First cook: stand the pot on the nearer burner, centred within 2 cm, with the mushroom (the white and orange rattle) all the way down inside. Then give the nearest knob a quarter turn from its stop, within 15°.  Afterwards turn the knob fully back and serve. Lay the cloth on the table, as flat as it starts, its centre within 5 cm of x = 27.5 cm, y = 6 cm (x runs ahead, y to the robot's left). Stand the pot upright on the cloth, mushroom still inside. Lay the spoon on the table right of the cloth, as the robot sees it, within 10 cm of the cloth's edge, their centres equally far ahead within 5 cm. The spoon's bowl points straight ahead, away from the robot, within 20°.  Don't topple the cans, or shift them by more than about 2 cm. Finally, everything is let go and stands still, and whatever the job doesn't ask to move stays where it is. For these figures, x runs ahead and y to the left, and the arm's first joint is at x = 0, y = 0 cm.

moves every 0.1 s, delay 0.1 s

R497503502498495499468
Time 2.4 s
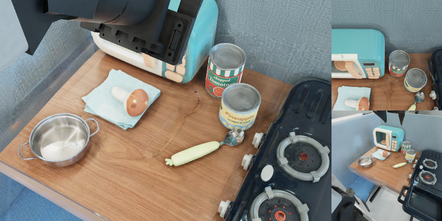C553 R496585342537564567587501451073

R495505504497489498468
R493511506494484497481
R492516508492480498500
R491522510490478498500
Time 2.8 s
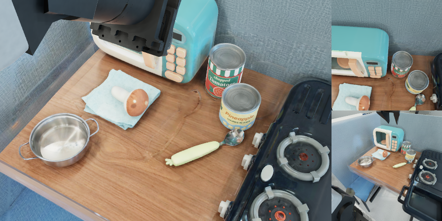C553 R495586343532565569592497460044

R490525511488476498500
R488526510488475498500
R488526509487474498500
R487527508487474499500
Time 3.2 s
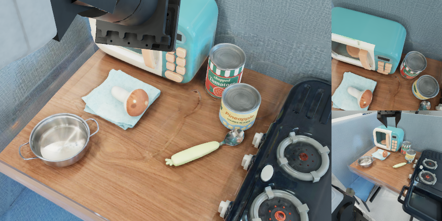C553 R494591347519570568598491481042

R486527507487473499500
R485528507486473499500
R485528506486473499500
R484528506486473499500
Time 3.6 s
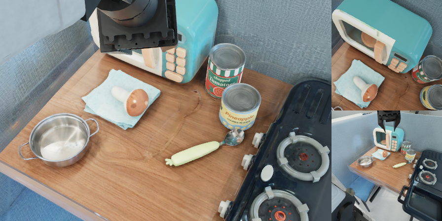C553 R492598351505577564599488506042

R485528505486474499500
R485528504486474499500
R486527504486474499500
R486527503486474500500
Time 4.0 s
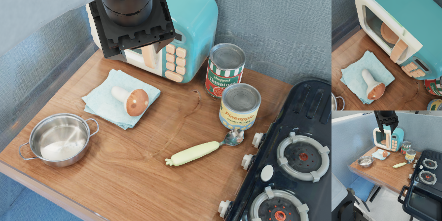C553 R489604355493583555594487531042

R486528503486474500500
R486528502486474500500
R485528502486473500500
R486527501486474500500
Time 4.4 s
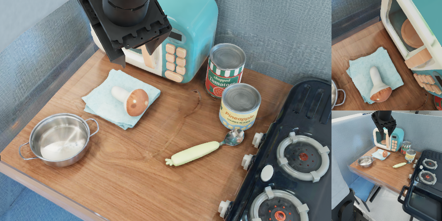C553 R486610359484589543584490554042

R487525500487476500500
R489521497489481501500
R490518496490485501500
R491515497491488501500
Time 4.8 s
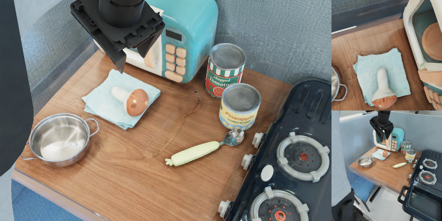C553 R484615361478592532572493569042

R492515499492489501500
R493515498492491501500
R494515497492492501500
R494515498493493501500
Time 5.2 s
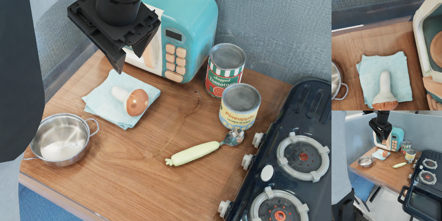C553 R483617363476593527565495575042

R495514498494494501500
R495512496494496501500
R496511495494497501500
R497509495495498501500
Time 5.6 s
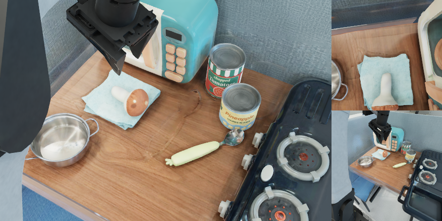C553 R482618363475594525563496578042

R497509495495498501500
R497510495495498501500
R497509495496499501500
R498506496497499501500
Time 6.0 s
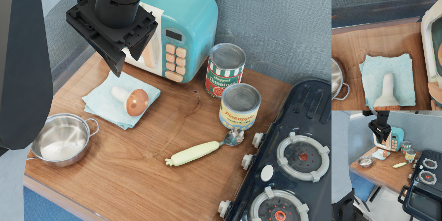C553 R482620363474594522562499579042

R500502498
R500501498
hold
hold
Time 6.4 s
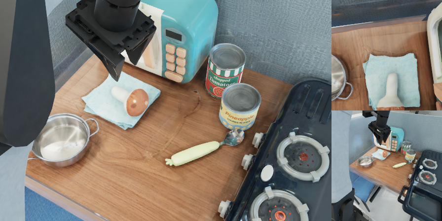C553 R481620362473594520561501579042

hold
R500506508503502498500
R499513515506503496500
R495526519507503495500
R491534519507504495500
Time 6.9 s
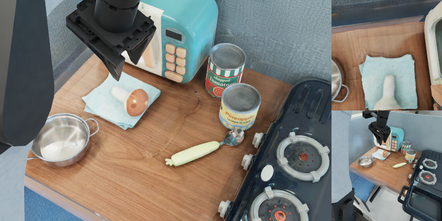C553 R480624364475594522561498579042

R494525516507504496500
R498522515507504497500
R501519514507504497500
R501518511506504498500
